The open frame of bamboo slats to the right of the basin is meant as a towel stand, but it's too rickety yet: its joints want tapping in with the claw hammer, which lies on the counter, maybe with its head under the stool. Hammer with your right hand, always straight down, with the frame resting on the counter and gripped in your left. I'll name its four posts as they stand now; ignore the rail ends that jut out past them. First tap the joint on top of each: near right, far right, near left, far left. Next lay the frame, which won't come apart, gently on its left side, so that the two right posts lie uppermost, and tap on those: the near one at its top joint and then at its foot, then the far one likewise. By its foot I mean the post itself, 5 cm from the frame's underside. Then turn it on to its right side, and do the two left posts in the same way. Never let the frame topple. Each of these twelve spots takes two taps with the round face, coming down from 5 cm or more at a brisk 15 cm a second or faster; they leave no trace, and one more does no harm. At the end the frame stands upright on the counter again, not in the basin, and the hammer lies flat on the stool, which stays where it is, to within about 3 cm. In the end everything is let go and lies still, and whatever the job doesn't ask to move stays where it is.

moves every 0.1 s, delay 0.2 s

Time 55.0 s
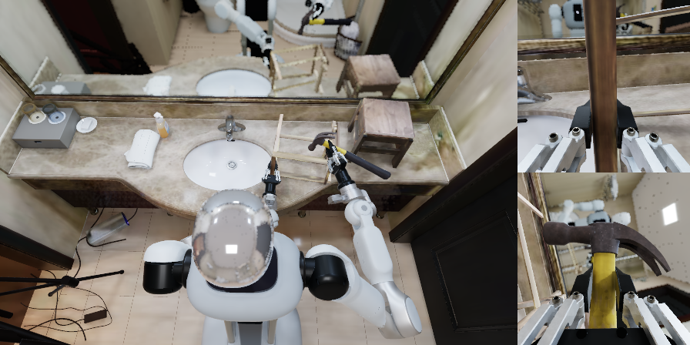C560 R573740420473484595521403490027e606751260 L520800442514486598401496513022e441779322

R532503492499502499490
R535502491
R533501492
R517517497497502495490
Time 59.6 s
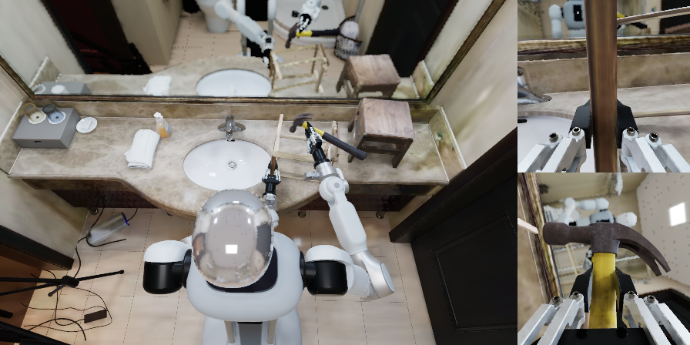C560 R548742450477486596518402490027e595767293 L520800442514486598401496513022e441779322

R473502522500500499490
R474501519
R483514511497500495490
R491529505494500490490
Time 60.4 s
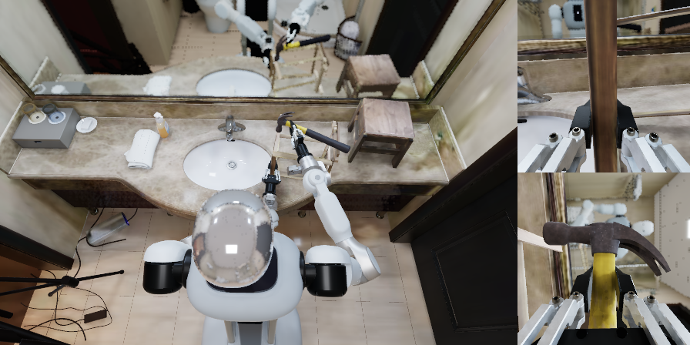C560 R537757458476500597501400500027e590768303 L520800442514486598401496513022e441779322

R505479498506500511490
R509461496509500517490
R509452495509500517490
R502483498503500505490
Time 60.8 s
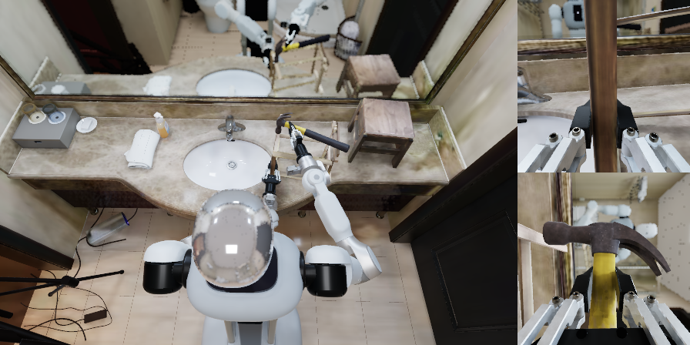C560 R538749458476491597512401494027e590768303 L520800442514486598401496513022e441779322

R496519501497500492490
R494537502493500488490
R494535503492500486490
R493533504491500484490
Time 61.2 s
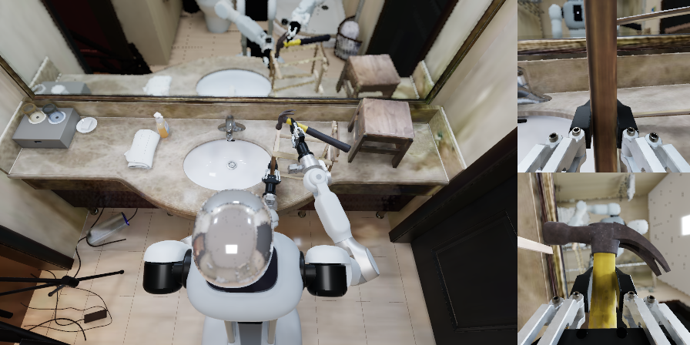C560 R537753458476495597506400497027e590769303 L520800442514486598401496513022e441779322

R498503501499500498490
R505479497506500511490
R508461495509500516490
R509451495510500517490
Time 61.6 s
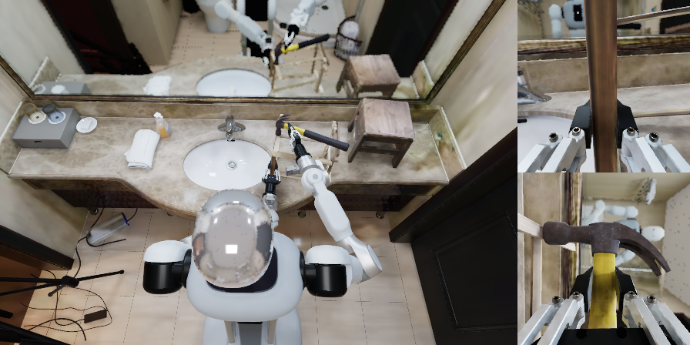C560 R537755459475498597503400498027e591768304 L520800442514486598401496513022e441779322

R518465494506499510490
R530486493501499503490
R532497494500500499490
R531495493500499499490
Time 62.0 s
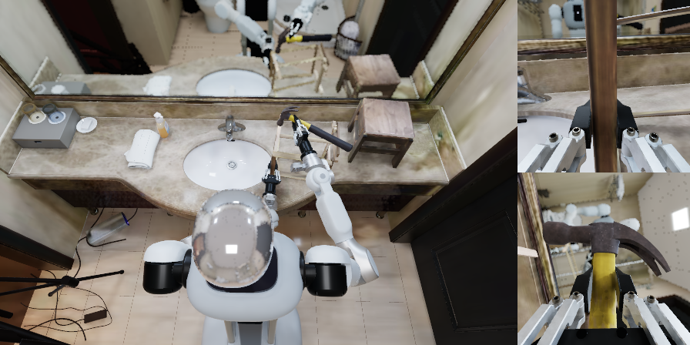C560 R544742457475487596518402491027e590769301 L520800442514486598401496513022e441779322

R532495493
R533496494500499499490
R533497494
R535498493500499499490
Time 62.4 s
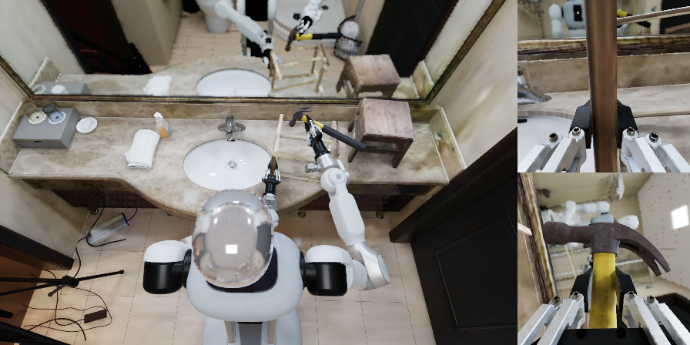C560 R556740454473486595518402491027e597765296 L520800442514486598401496513022e441779322

R532498494
R533499494500499499490
R534500493499498499490
R535500495
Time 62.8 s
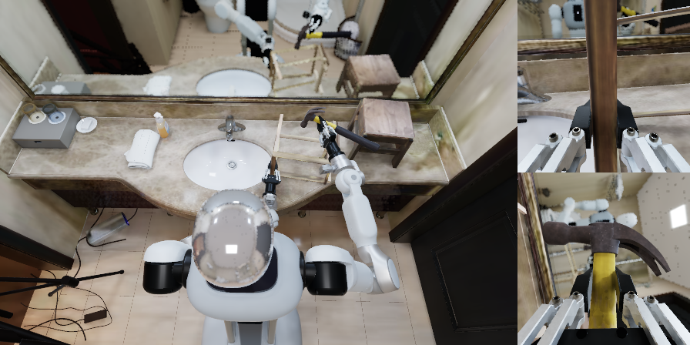C560 R567739452471486595518402491027e603761293 L520800442514486598401496513022e441779322

R533501494500499499490
R534502493
R534503495499499499490
R534502494
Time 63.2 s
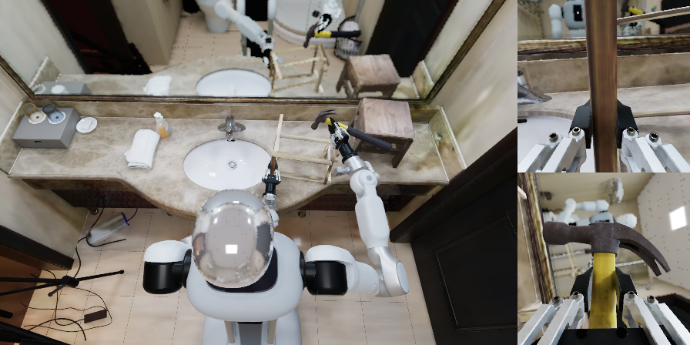C560 R582740449468487594517402492027e608756289 L520800442514486598401496513022e441779322

R536501493500499500490
R534501494
R517516498498500494490
R502530501495500489490
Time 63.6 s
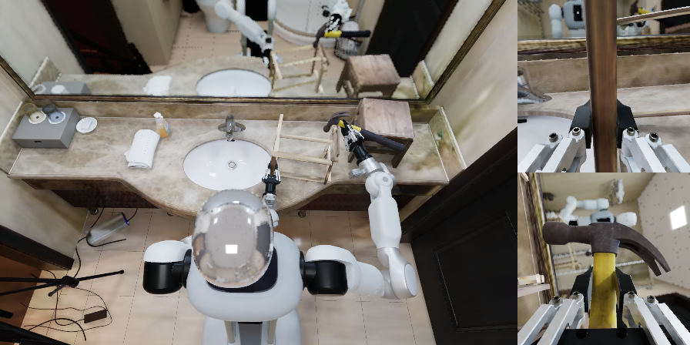C560 R593740447467487594517402493027e611752288 L520800442514486598401496513022e441779322

R495537502494500488490
R494534503494500486490
R494534503493500484490
R500503501499500498490
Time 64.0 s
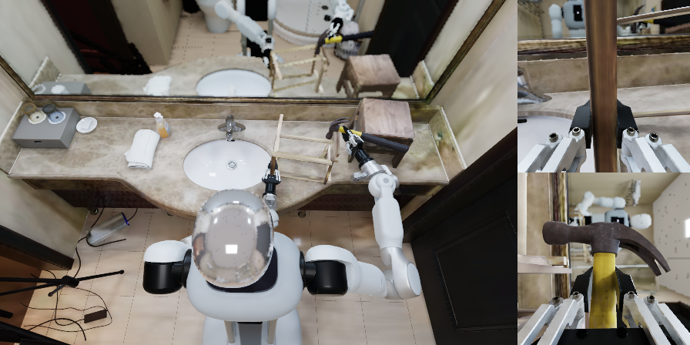C560 R592755448466502594496400501027e612751288 L520800442514486598401496513022e441779322

R505479498504500512490
R509460496507500518490
R511449496508500518490e500500498
R504482499503500504490e504495499
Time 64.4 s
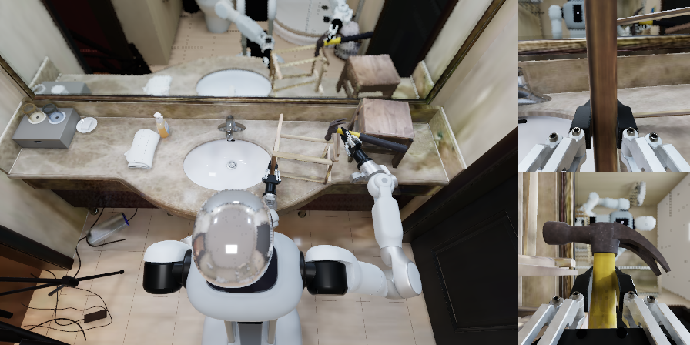C560 R593748447466495594508400497027e613750288 L520800442514486598401496514022e441779322

R497520501497500491490
R495537502494500488490
R495536502493500486490
R494535503492500483490
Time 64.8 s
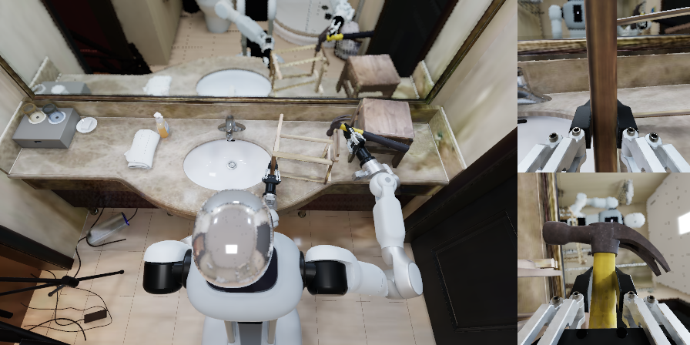C560 R593750447465496594505400498027e613749288 L520800442514486598401496514022e441779322

R499503501499500497490
R504478497504500512490
R509460496507501518490
R511450497508501518490
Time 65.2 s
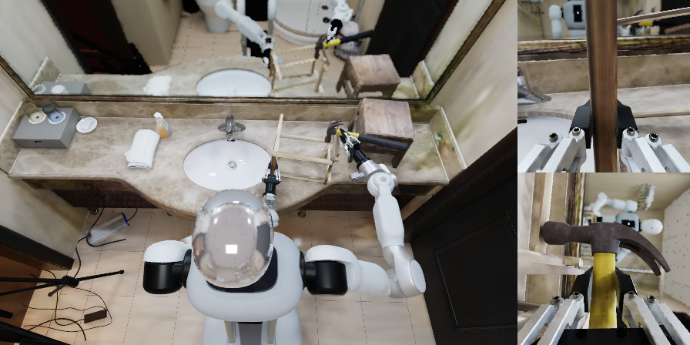C560 R592753448465500594501400500027e614748288 L520799442514486598401496514022e441779322

R506467498506500510490
R502489499502500502490
hold
hold
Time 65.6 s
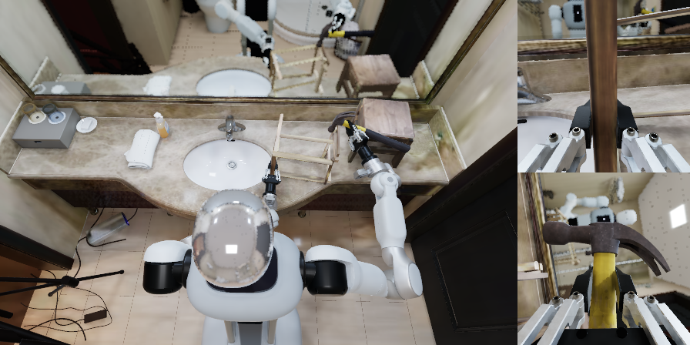C560 R595740447467488594517402493027e613750287 L520800442514486598401496514022e440779322

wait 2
R502494495 L499488501500501502490
R504489490500501500490 L498475502501501505490
R506484486 L497464504502503508490
R506484484500502499490 L499457506503505509490
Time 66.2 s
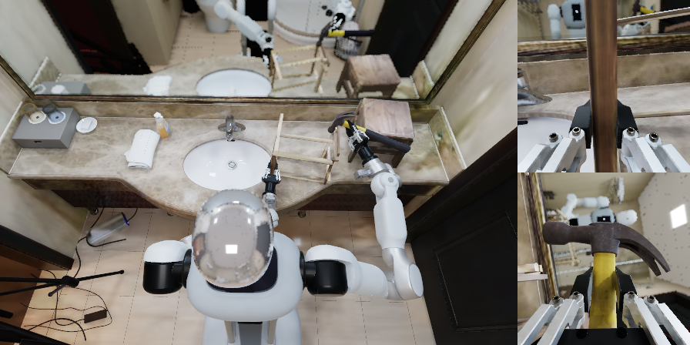C560 R596738445467488594517402493027e613749285 L520797442515488598401492514022e437778323

R506486486 L500459506503504508490e474490518
R506486484499502499490 L501459506504505510490e474487521
R508485481499503499490 L502455507505507513490
R505488486 L501465505504505509490
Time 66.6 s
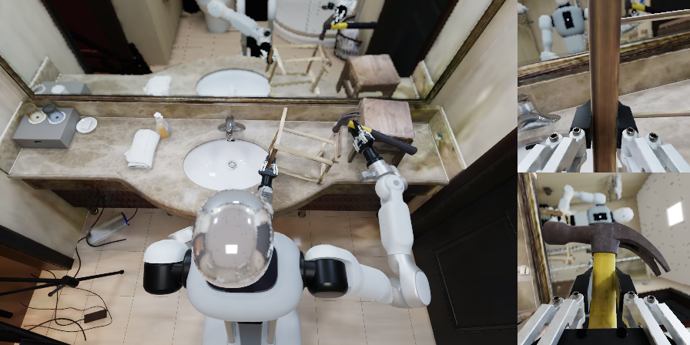C560 R598732439470488595516402493027e615745279 L519785445523490597405476520021e427775328

R506491483500502500490 L503464504504505509490
R509491478499504500490 L506459505505507513490
R507493484 L503466505505504508490
R506498482500502499490 L504468504505504508490
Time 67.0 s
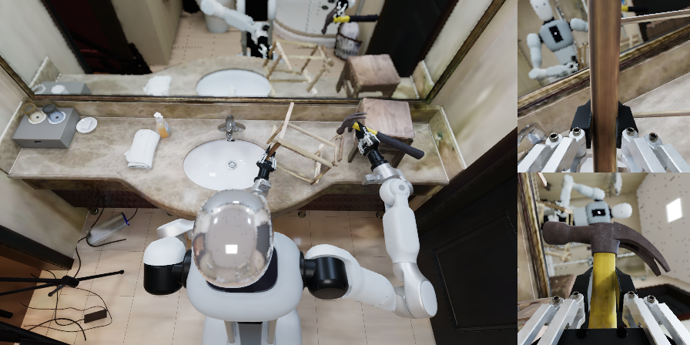C560 R601726432474488596515401492027e616743271 L519773447532492594413458526021e418770334

R510500476499503499490 L508465503505506513490
R512500471499504499490 L507457507507507516490
R512501470500504500490 L508459505508507516490
R511504473500504500490 L510462503508507515490
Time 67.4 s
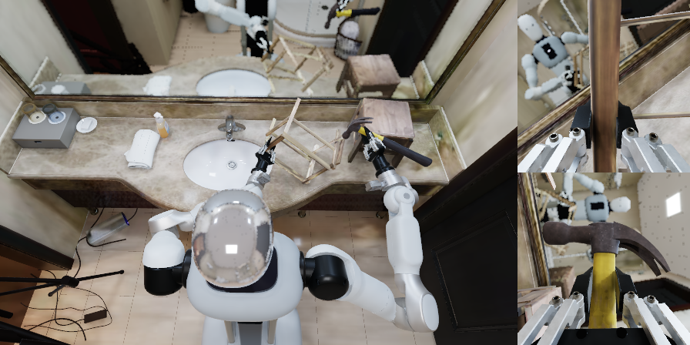C560 R605725423478489597514401492027e613743262 L520763450540495592425441529021e411763341

R510504476499504499490 L512465502508507515490
R507503481 L513467501508507515490
R505502486 L513469501509507515490
R504503493 L515472499510507515490
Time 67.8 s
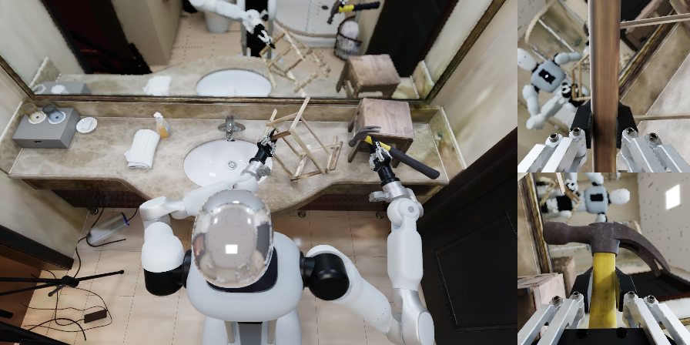C560 R609725414482489598513401491027e608745254 L524753451549498587444422530021e406752350

R502502497 L516475499510506515490
L517478497510506515490
L517479496510507515490
L518481495510507515490
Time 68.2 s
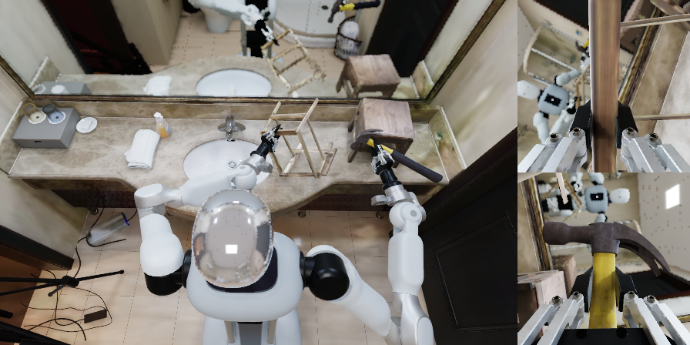C560 R610726412482489598513401492027e607745251 L530748451556502583467409524021e404741358

L518482495511506514490e503478513
L519483493511506514490e504481511
L519485492511506514490
L519484491512506514490
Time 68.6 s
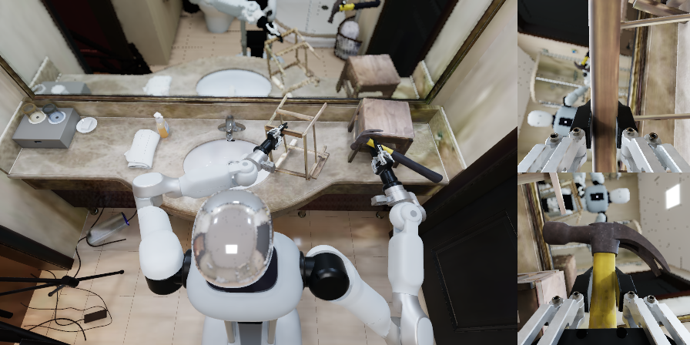C560 R610726412482490598513401492027e607745251 L537745449562506578491401514021e405731364

L520485490512507514490
L520486489512506514490
L520486488512506514490e508484508
L520487486512506514490e508488506
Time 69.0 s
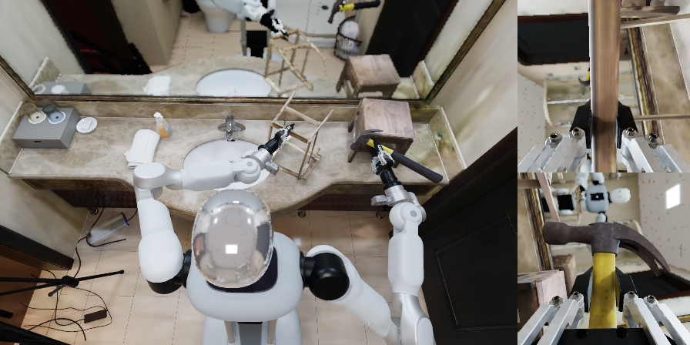C560 R610726412482490598513401492027e607745251 L543743446566509574514401500021e407722368

L519489487512506513490
L519489486513506513490
L518491486513506513490
L518493486514506513490e509491505
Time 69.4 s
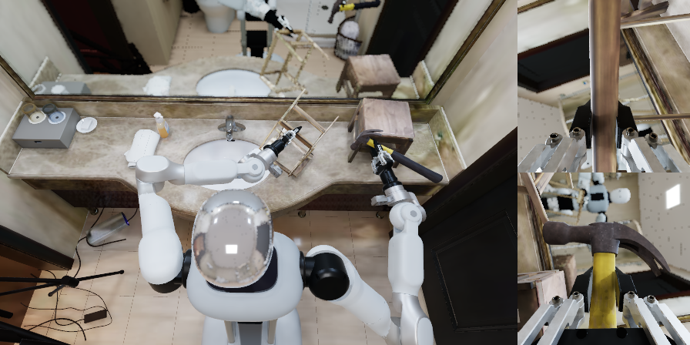C560 R610726412482490598513401492027e607745251 L550742441570512571534408483021e411716371

L517495486514505513490e508498503
L516500486512505512490
L516503484513506513490
L514506486515505513490e510500503
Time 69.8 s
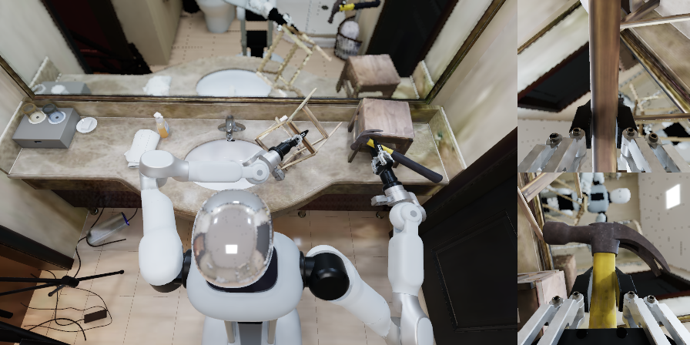C560 R610726412482490598513401492027e607745251 L557745435572515568551423462021e415712374

L513509487515505512490e509509501
L512517487513504511490
L512519488514504512490
L511521489514504512490e510513500
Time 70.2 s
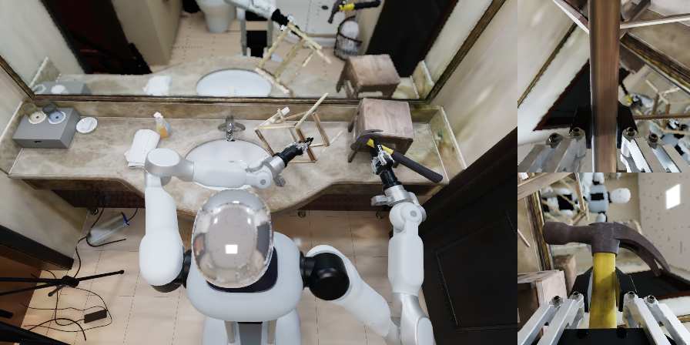C560 R610726412482490598513401492027e607745251 L561751430573515567560440447021e419712375

L509522492515504512490e507521497
L507529493513503511490
L507530493513503511490
L506529494513503510490e509524495
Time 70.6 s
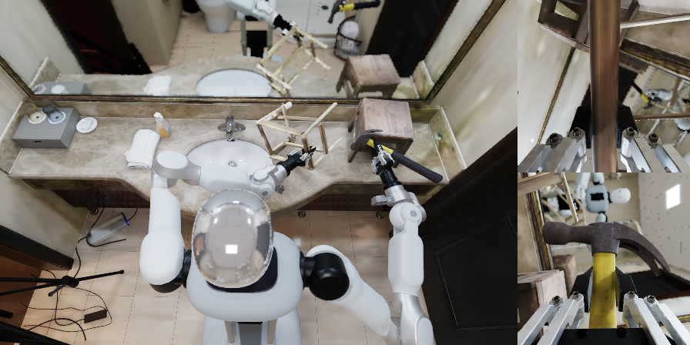C560 R610726412482490598513401492027e607745251 L564765426574515566567467433021e424718374

L505530495513502509490e504532492
L503533498511501508490
L504531498512502509490
L504530499512502509490e507527491
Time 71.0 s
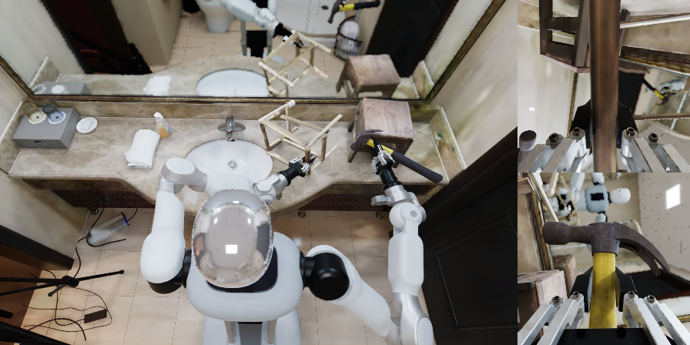C560 R610726412482490598513401492027e607745251 L566777424574514566567486428021e428726372

L503531500512501508490e504533487
R493502502 L501533501510500507490
R487504503 L502530502510500507490
R489502502 L502517502507501505490e503518491
